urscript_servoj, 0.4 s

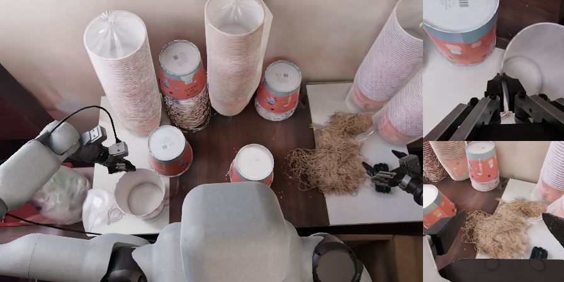R joints -130 53 109 120 50 -34 -54, 295 -460 291, 75 29 -59, 34 -94 -3, 100. L joints 96 18 -38 -107 -54 15 53, 338 289 146, -3 -46 -89, -95 -26 17, 4. Camera -45 26 1333, 37 0 -93, -4 -100 -1
servoj([-2.2709, 0.9290, 1.8981, 2.0939, 0.8751, -0.6006, -0.9366]) # right
rq_move(0) # right
servoj([1.6810, 0.3198, -0.6654, -1.8636, -0.9372, 0.2637, 0.9311]) # left
rq_move(245) # left

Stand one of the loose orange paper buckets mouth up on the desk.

servoj([1.5408, 0.3013, -0.6181, -1.8877, -0.9307, 0.3193, 1.0005]) # left
rq_move(255) # left
